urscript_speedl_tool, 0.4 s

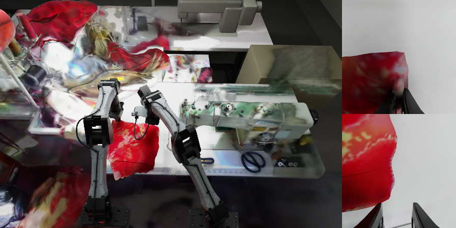R -82 921 578, -6 98 20, 13 -19 97, 29. L -280 962 611, -1 99 -11, 14 11 98, 9. Camera 984, 1 83 56, 100 -1 0

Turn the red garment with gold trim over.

speedl(in_tool([0.001, -0.002, 0.000, 0.01, -0.01, 0.00]), a=5) # right
rq_move(177) # right
speedl(in_tool([0.002, 0.000, -0.002, -0.01, 0.01, -0.01]), a=5) # left
rq_move(255) # left
